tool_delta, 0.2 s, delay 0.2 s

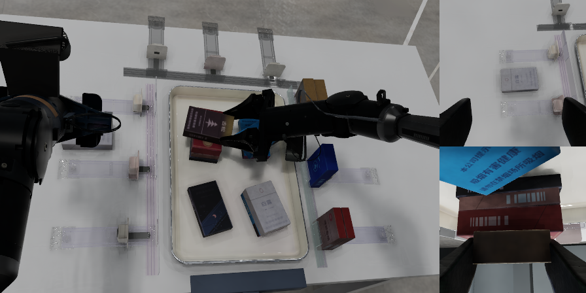R 158 647 387, -78 61 13, -17 -1 -99, 53. L -110 460 278, -3 77 63, 100 0 5, 72. Camera 719, 19 87 46, 98 -21 0

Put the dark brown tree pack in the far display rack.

R485501486500501496495 L500500500500500500499
